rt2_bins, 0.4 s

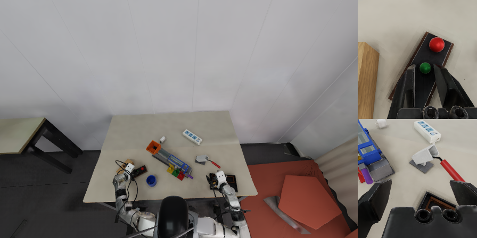R 290 -222 132, 79 38 -47, 43 -90 -1, 81. L 334 317 33, 59 -39 -70, -54 -84 2, 25. Camera -47 -39 1093, 65 4 -76, 3 -100 -3

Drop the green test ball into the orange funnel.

0 128 128 128 128 128 128 4 128 129 128 128 129 127 230
